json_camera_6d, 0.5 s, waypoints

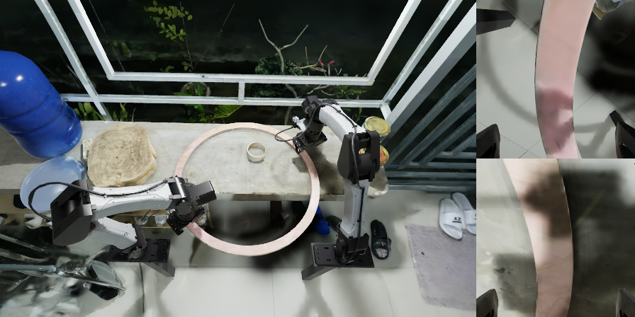R 290 -45 1070, -2 54 84, 90 -35 24, 81. L -170 223 888, -3 53 85, 72 -57 38, 81. Camera 931, 2 -54 -84
{"right": {"position": [0.290, -0.045, 1.070], "rotation": [-0.426, -0.766, 0.480, 0.904, -0.349, 0.245], "gripper": 0.081}, "left": {"position": [-0.170, 0.223, 0.888], "rotation": [-0.688, -0.625, 0.369, 0.725, -0.573, 0.382], "gripper": 0.081}}

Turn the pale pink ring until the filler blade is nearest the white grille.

{"right": {"position": [0.289, -0.028, 1.092], "rotation": [-0.444, -0.750, 0.490, 0.896, -0.361, 0.258], "gripper": 0.080}, "left": {"position": [-0.171, 0.240, 0.910], "rotation": [-0.701, -0.610, 0.370, 0.712, -0.576, 0.401], "gripper": 0.080}}
